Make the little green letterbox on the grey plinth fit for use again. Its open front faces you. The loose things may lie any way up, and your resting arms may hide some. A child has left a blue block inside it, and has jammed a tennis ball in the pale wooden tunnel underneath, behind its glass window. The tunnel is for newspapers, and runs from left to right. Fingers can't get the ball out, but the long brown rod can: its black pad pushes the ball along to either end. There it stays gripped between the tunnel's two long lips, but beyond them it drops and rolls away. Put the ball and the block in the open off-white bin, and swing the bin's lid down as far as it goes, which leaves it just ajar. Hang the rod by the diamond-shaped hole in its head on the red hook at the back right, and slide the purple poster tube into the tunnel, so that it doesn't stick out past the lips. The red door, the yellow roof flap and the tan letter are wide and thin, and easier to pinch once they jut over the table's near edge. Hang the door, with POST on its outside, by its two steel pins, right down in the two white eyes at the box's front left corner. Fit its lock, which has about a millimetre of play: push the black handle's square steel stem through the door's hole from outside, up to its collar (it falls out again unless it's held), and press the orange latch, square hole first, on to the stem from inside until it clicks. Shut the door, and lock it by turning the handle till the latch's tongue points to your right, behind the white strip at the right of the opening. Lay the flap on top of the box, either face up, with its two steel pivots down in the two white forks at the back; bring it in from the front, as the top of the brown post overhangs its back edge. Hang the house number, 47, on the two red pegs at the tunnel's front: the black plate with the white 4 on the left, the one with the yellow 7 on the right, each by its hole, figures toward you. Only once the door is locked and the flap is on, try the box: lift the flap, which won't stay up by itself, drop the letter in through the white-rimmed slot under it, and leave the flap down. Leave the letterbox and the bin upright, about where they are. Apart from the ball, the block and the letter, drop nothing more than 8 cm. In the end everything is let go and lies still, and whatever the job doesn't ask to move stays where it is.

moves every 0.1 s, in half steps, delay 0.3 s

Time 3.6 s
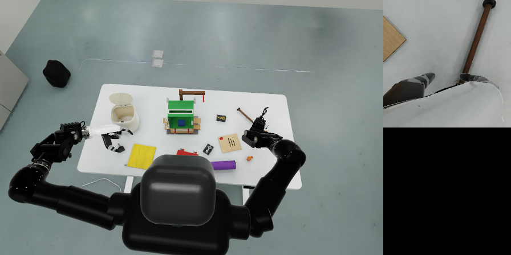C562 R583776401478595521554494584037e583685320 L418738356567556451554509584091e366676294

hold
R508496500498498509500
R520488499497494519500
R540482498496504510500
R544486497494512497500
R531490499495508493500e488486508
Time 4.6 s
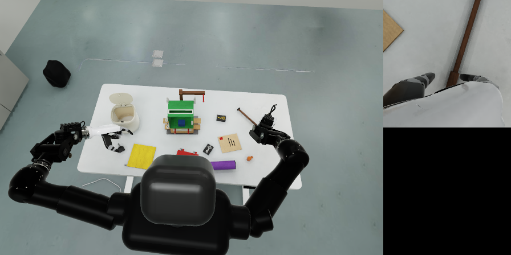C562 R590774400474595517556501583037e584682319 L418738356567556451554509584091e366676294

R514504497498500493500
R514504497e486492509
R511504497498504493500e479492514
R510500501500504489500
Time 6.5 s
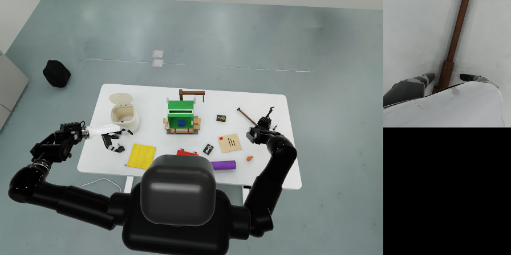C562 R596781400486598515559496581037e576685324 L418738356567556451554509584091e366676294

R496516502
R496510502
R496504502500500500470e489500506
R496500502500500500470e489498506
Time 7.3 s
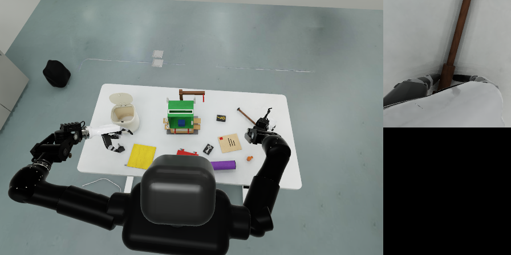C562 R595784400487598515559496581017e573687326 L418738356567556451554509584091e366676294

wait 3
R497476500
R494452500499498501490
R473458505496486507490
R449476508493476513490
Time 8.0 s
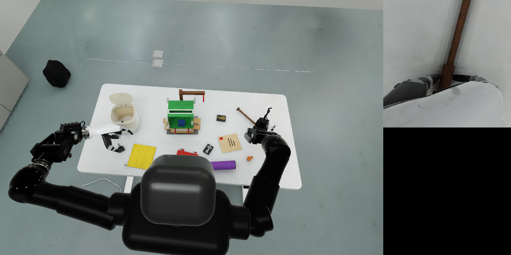C562 R594783400486598515558496581017e573686326 L418738356567556451554509584091e366676294

R438488506492470515490
R438490506495468512490
R442494504493468507490
R446496505493466505490
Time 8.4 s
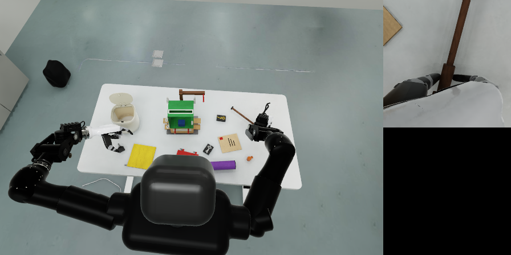C562 R586777401478597508547503588017e573680325 L418738356567556451554509584091e366676294

R449496508493466502490
R451498506490468499490
R452496508490470499490
R458498508491474498490
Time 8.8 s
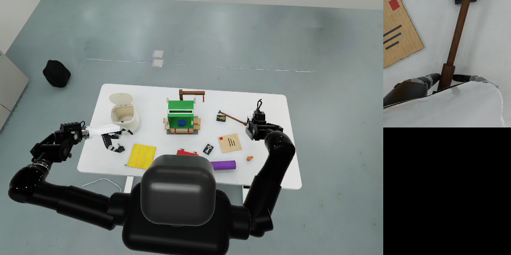C562 R573776402472596497523510597017e572678325 L418738356567556451554509584091e366676294

R479500505497486497490
R480500501496488499490
R477498498496484499490
R479498500497486500490
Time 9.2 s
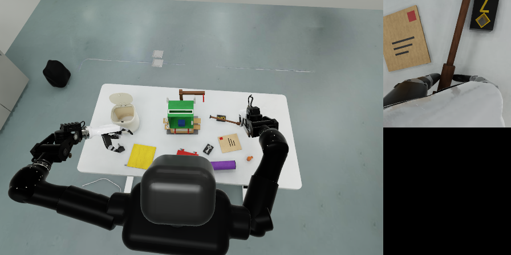C562 R564776403475596485504516599017e568679327 L418738356567556451554509584091e366676294

R484498499496490499490
R489498500497492497490
R486498501499492499490
R489496500499494499490
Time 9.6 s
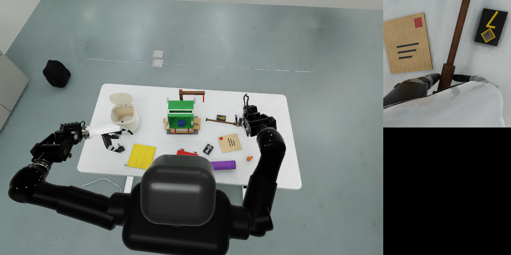C562 R559776403477595480494519598017e566679328 L418738356567556451554509584091e366676294

R489496500499494499490
R489496500499492499490
R492498500500492500490
hold
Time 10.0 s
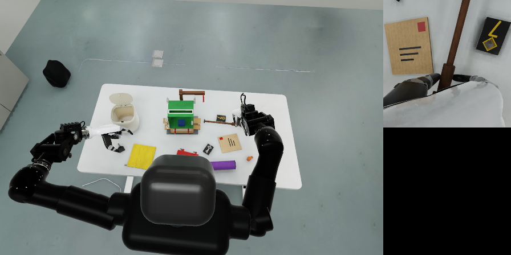C562 R556775403478595477489521597017e565679329 L418738356567556451554509584091e366676294

hold
hold
hold
R483500501500496500490
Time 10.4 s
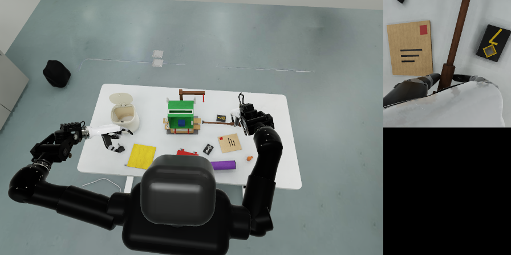C562 R554775403479595476485521597017e564679329 L418738356567556451554509584091e366676294

R465502500500492500490
R450502501500490503490
R448502501500490503490
R446500502501494501490
R446500502
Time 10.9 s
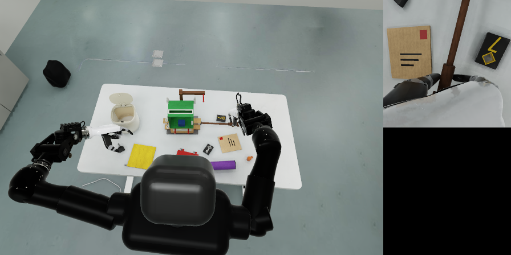C562 R550775403480595475482521596017e562679329 L418738356567556451554509584091e366676294

R448500501
R449500499
R453500501
R457500499
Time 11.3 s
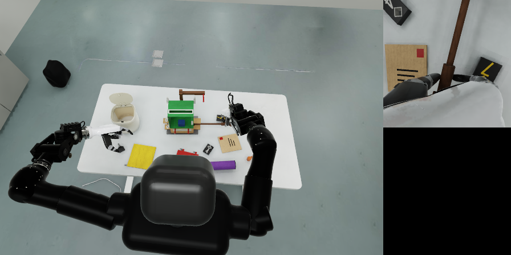C562 R540775403480595476479520596017e558679330 L418738356567556451554509584091e366676294

R462500500
R463500502
R465500500e494510503
R462498500e496510502
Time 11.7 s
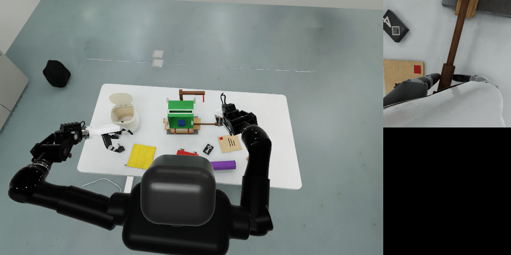C562 R532775403480595475479520596017e554680331 L418738356567556451554509584091e366676294

R463500499
R465500500
R460502499
R462502500
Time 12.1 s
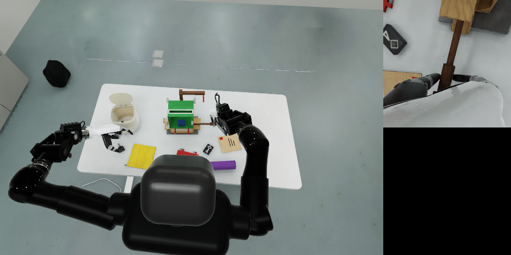C562 R525775403480595476479520596017e552681332 L418738356567556451554509584091e366676294

R474502498
R480502498
R479500500e501514501
R477500498e504516501
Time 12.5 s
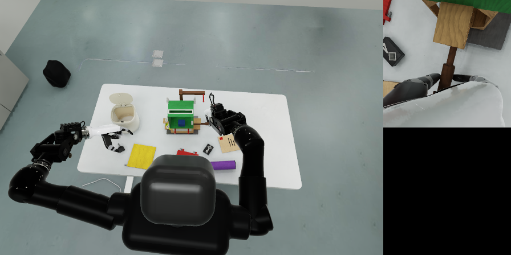C562 R519775404480595476479520596017e548682332 L418738356567556451554509584091e366676294

R483502498
R489502500
R483500501
R480500498
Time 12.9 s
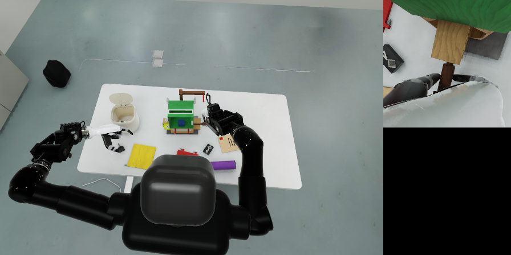C562 R515775403480595475478520596017e548684333 L418738356567556451554509584091e366676294

R486502498
R493502499
R496500499e507508501
R496500499e507508501
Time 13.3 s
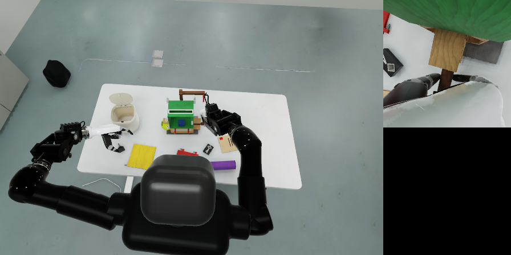C562 R513775404480595476479520596017e547684333 L418738356567556451554509584091e366676294

hold
hold
hold
hold
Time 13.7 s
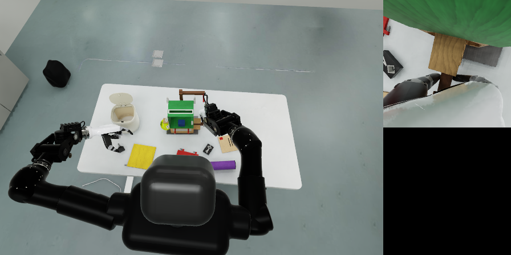C562 R512775403480595475479520596016e547685333 L418738356567556451554509584091e366676294

hold
hold
hold
R527500500
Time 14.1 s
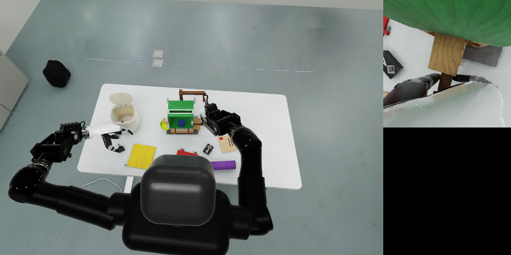C562 R512775404480595475479520596016e547685333 L418738356567556451554509584091e366676294

R552500499
R568500500
R569500498
R571498500
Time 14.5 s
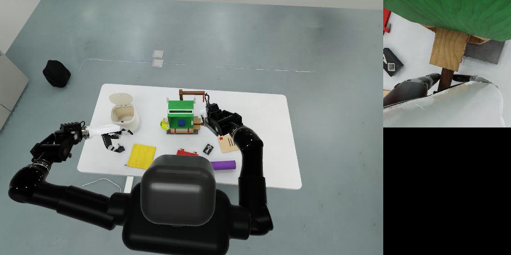C562 R515775403480595475478520595016e549685332 L418738356567556451554509584091e366676294

R571498500
R568498500
R568500497
R569502498
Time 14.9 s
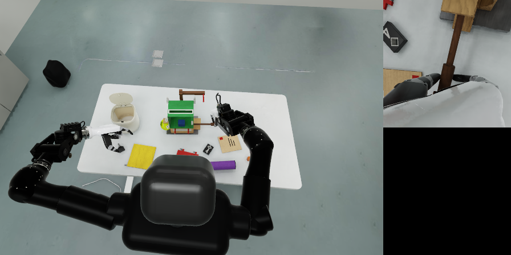C562 R529775403480595475478520595016e558683331 L418738356567556451554509584091e366676294

R569502498
R572500501499506504490
R575498501500512508490
R554498500500510506490
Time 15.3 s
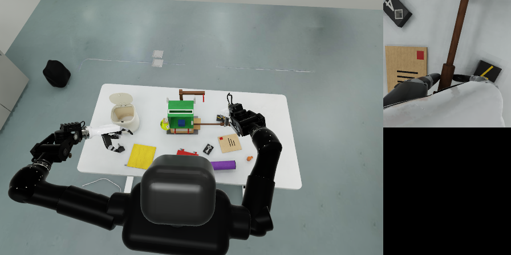C562 R542775403480595475478520595016e565682329 L418738356567556451554509584091e366676294

R520496502499518510490
R499492504498528520490
R497492503497530521490
R499492501497530521490
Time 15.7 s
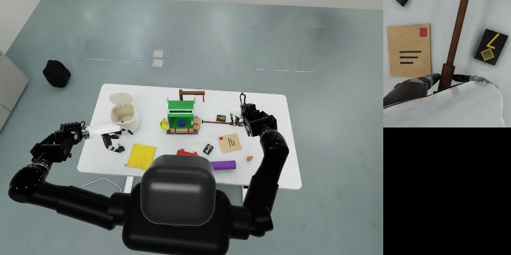C562 R553775403473594477484519597016e570683327 L418738356567556451554509584091e366676294

R494492500497528524490e525510488
R496492499495528526490
R496490499493530526490
R493490499494528524490
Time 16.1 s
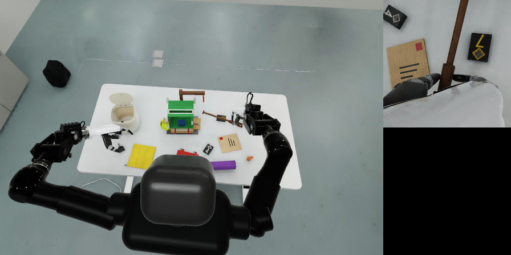C562 R552772405454587483502520598016e574684325 L418738356567556451554509584091e366676294

R492490500495526526490
R491490498494526527490
R491490498493526526490
R489490498493526526490
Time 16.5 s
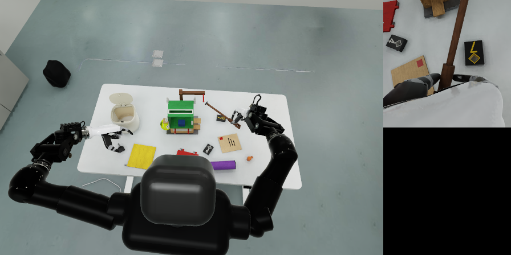C562 R551770405435576492518526595016e578686323 L418738356567556451554509584091e366676294

R489488498494526527490
R490488496493524529490
R490490496491524527490
R487490496491524527490
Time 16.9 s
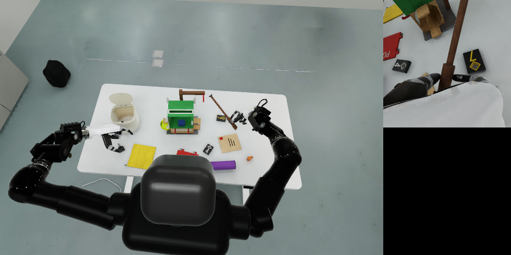C562 R548767405421561503530535589016e581687321 L418738356567556451554509584091e366676294

R486488495490522529490
R488490495490522529490
R487490496491524527490
R486490495490522529490
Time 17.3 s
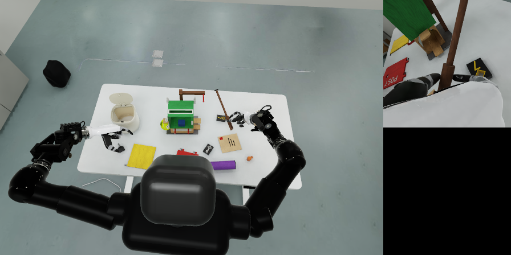C562 R545765404411543515537548580016e585689318 L418738356567556451554509584091e366676294

R484488494490520529490
R487488493488522527490
R486488495487522529490
R486488495489522530490
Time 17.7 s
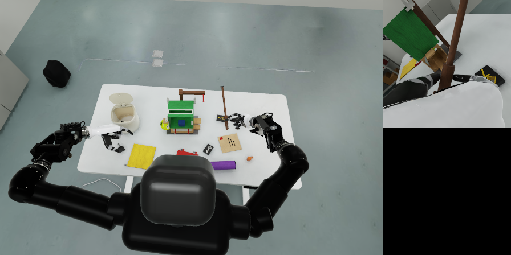C562 R542762404407525528537561570016e588691316 L418738356567556451554509584091e366676294

R493496496494512516490
hold
hold
hold
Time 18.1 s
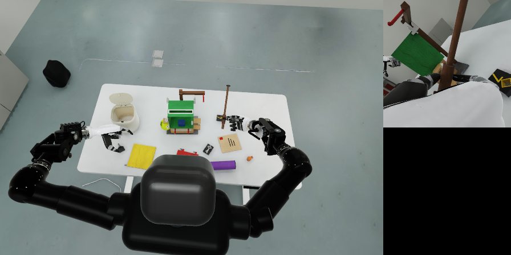C562 R539759403409509540534573559016e590692314 L418738356567556451554509584091e366676294

R493494499493508513490
R486488498490518526490
R483488495487520529490
R486488495487518529490
R486488495487518529490
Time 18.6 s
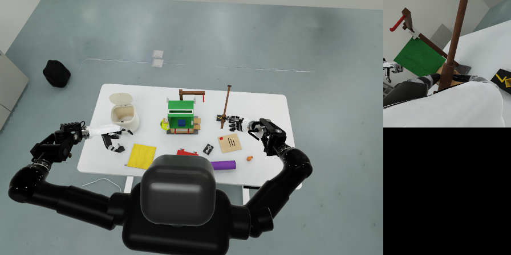C562 R538758403411504545531578555016e591693313 L418738356567556451554509584091e366676294

R484490494486520530490
R483488495486518530490
R484486496487518529490
R484486496487518529490
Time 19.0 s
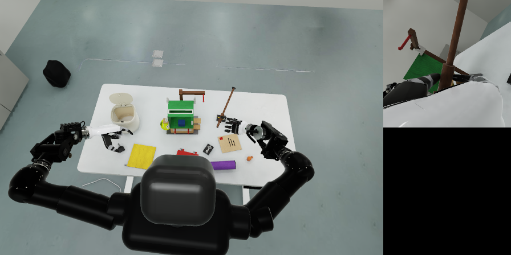C562 R534755402419490558520588543016e593695311 L418738356567556451554509584091e366676294

R483486495484518529490
R484488496484518529490
R484486496484516529490
R484488496484516529490
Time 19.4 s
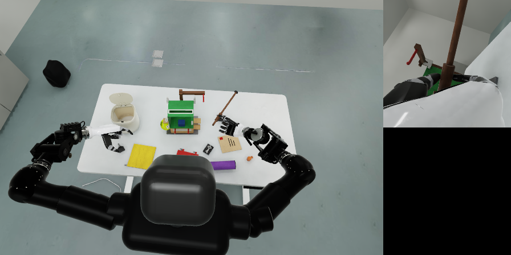C562 R531752402432480570504595532016e594698309 L418738356567556451554509584091e366676294

R483486498484516529490
R483488495483516530490
R484486496483516530490
R484488496483516530490
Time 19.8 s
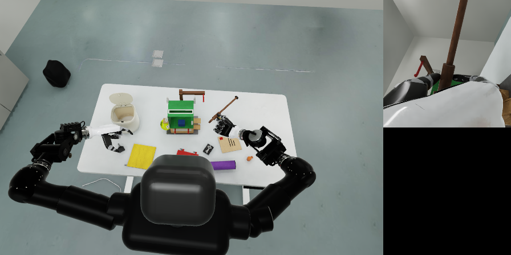C562 R527749401447475581486597521016e595700307 L418738356567556451554509584091e366676294

R483486498484516529490
R480488495481514529490
R477488495481512529490
R479488497481512529490
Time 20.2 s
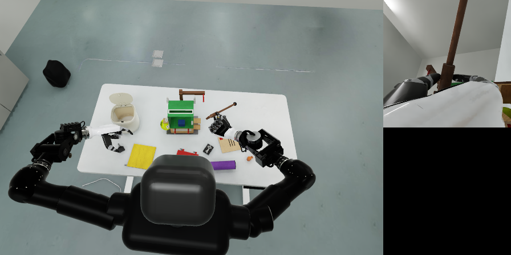C562 R525746401464476590466593512016e595702306 L418738356567556451554509584091e366676294

R479488497483514530490
R479488497483514530490
R479488497480512531490
R480488498480510531490
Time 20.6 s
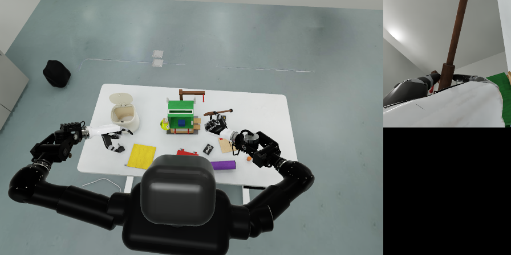C562 R521743401478482596447585504016e595705305 L418738356567556451554509584091e366676294

R479490497481510529490
R479492497480512528490
R479490500481510529490
R480490498483508528490
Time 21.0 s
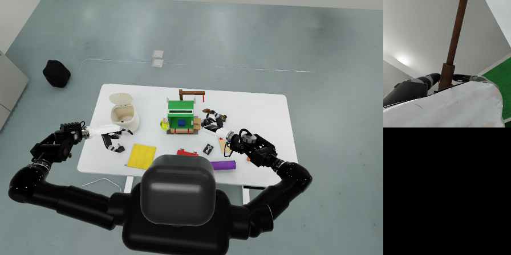C562 R518740401491493599429571499016e594708305 L418738356567556451554509584091e366676294

R483494498483510525490
R487496499491504513490
R487498499492502512490
R487496502488506519490e492520500
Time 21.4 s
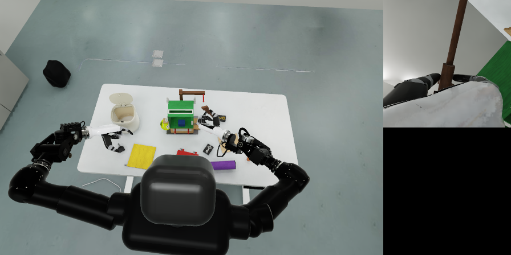C562 R515738401500506600416555496016e593711306 L418738356567556451554509584091e366676294

R486494501489506517490e490522499
R486498498489504515490
R489500498491504513490
R490498499493504510490
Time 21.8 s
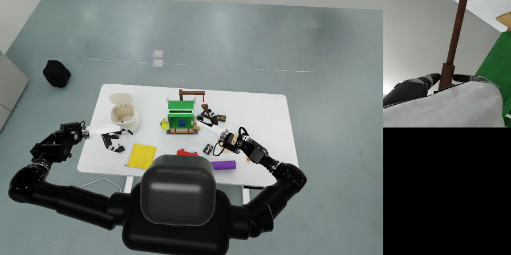C562 R513737401503514599410544496016e591713306 L418738356567556451554509584091e366676294

R491500498496500504490
R494500497
hold
hold
